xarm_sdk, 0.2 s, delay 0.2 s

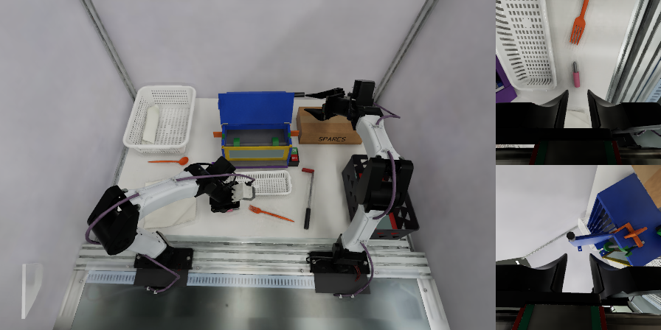R 506 -202 268, 66 62 -42, -51 -4 -86, 46. L 182 100 68, 3 -39 -92, -100 -8 1, 39. Camera -171 2 960, 51 2 -86, 3 -100 0
right.set_servo_cartesian([506.4, -202.2, 267.6, -116.1, 16.9, -55.0])
right.set_gripper_position(465)
left.set_servo_cartesian([182.0, 100.1, 67.8, 179.7, -23.1, -85.2])
left.set_gripper_position(386)

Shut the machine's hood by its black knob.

right.set_servo_cartesian([516.6, -208.6, 278.1, -115.1, 16.3, -56.3])
left.set_servo_cartesian([181.8, 99.9, 67.8, 179.7, -23.1, -85.2])
left.set_gripper_position(389)
